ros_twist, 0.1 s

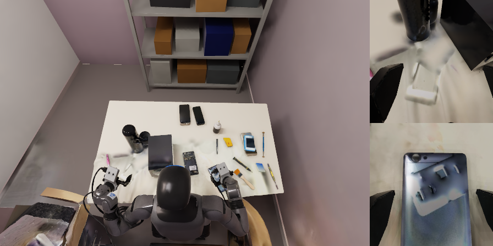R 205 -208 24, 56 28 -78, 44 -90 -1, 82. L 161 276 171, 75 -29 -59, -35 -94 2, 82. Camera -111 -33 1180, 48 1 -88, 2 -100 0

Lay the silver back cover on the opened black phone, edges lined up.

right_twist: {linear: {x: -0.002, y: 0.000, z: -0.015}, angular: {x: 0.00, y: 0.00, z: 0.00}}
right_gripper: {position: 0.082}
left_twist: {linear: {x: 0.000, y: 0.000, z: 0.000}, angular: {x: 0.00, y: 0.00, z: 0.00}}
left_gripper: {position: 0.082}
